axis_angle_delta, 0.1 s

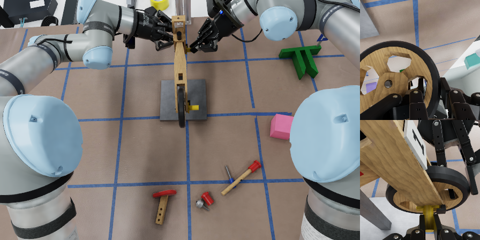R 729 -38 162, -7 72 -69, 100 1 -9, 14. L 775 10 169, 15 -83 -54, 97 1 24, 25. Camera 179 -17 801, 41 4 -91, -2 -100 -6

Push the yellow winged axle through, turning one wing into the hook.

right position: -0.1 -0.1 0.2; gripper: 3.7
left position: 0.0 0.0 0.0; rotation: 0.09 0.32 0.94 0.1; gripper: 2.4
